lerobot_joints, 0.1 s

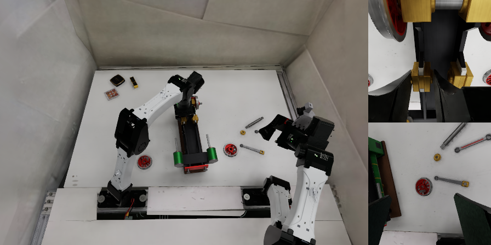R joints -24 36 50 -55 -29 10, 195 -299 227, 80 18 -58, -13 -89 -45, 95. L joints -40 121 113 -72 -10 -45, 329 43 132, 24 3 -97, 11 -99 -1, 30. Camera -178 44 953, 51 0 -86, -1 -100 0
{"right_j1.pos": -24.4, "right_j2.pos": 36.5, "right_j3.pos": 49.6, "right_j4.pos": -54.5, "right_j5.pos": -29.2, "right_j6.pos": 9.9, "right_grip.pos": 99, "left_j1.pos": -39.8, "left_j2.pos": 121.0, "left_j3.pos": 113.1, "left_j4.pos": -72.5, "left_j5.pos": -9.8, "left_j6.pos": -44.6, "left_grip.pos": 31}

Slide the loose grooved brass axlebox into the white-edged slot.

{"right_j1.pos": -24.4, "right_j2.pos": 36.5, "right_j3.pos": 49.6, "right_j4.pos": -54.5, "right_j5.pos": -29.2, "right_j6.pos": 9.9, "right_grip.pos": 99, "left_j1.pos": -39.8, "left_j2.pos": 121.0, "left_j3.pos": 113.1, "left_j4.pos": -72.5, "left_j5.pos": -9.8, "left_j6.pos": -44.7, "left_grip.pos": 20}
